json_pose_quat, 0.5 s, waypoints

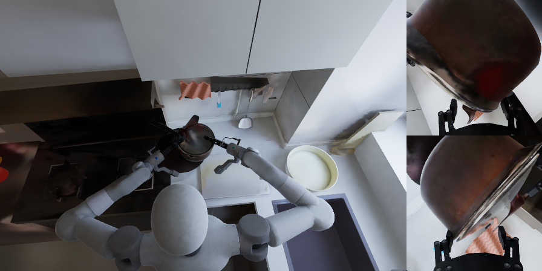R 500 -124 243, 68 61 -40, -17 66 73, 71. L 516 42 247, 71 -70 -11, 44 56 -71, 71. Camera -82 -50 1224, 53 -3 -85, -9 -100 -2
{"right": {"position": [0.500, -0.124, 0.243], "rotation": [0.370, 0.079, 0.833, 0.403], "gripper": 0.071}, "left": {"position": [0.516, 0.042, 0.247], "rotation": [0.471, -0.004, 0.747, -0.470], "gripper": 0.071}}

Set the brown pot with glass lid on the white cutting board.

{"right": {"position": [0.468, -0.175, 0.245], "rotation": [0.388, 0.110, 0.822, 0.401], "gripper": 0.070}, "left": {"position": [0.492, -0.042, 0.245], "rotation": [0.428, 0.060, 0.736, -0.521]}}
